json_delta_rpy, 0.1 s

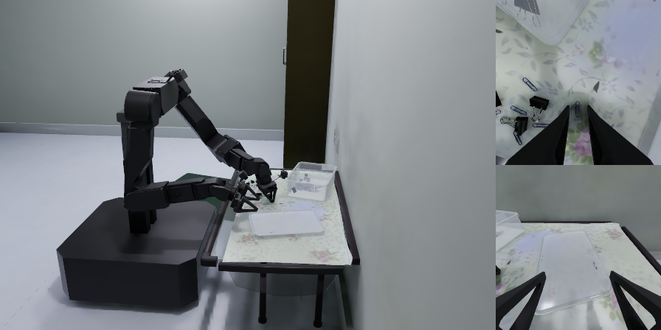R 438 -217 105, 93 1 -37, 2 -100 1, 99. L 481 26 17, 27 12 -95, 42 -91 0, 27. Camera 598 -1754 828, -12 93 -34, 99 12 0

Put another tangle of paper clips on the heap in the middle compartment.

{"left": {"position": {"x": 0.4, "y": 0.4, "z": 0.8}, "grip": 0.28}}
